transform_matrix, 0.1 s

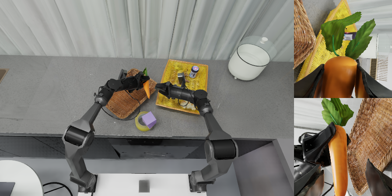R 403 -86 192, 47 84 -27, 6 -33 -94, 47. L 463 -12 185, 56 -73 -40, 9 -42 90, 35. Camera -86 -10 874, 53 -1 -84, -1 -100 1
right matrix: 0.880 0.061 0.471 0.403 -0.427 -0.334 0.840 -0.086 0.208 -0.941 -0.268 0.192; gripper: 0.047
left matrix: 0.826 0.089 0.556 0.463 0.537 -0.424 -0.730 -0.012 0.171 0.901 -0.398 0.185; gripper: 0.035

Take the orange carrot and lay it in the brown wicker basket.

right matrix: 0.787 0.109 0.607 0.419 -0.483 -0.503 0.717 -0.126 0.383 -0.857 -0.343 0.178; gripper: 0.057
left matrix: 0.808 0.003 0.589 0.473 0.498 -0.536 -0.681 0.004 0.314 0.844 -0.435 0.184; gripper: 0.000
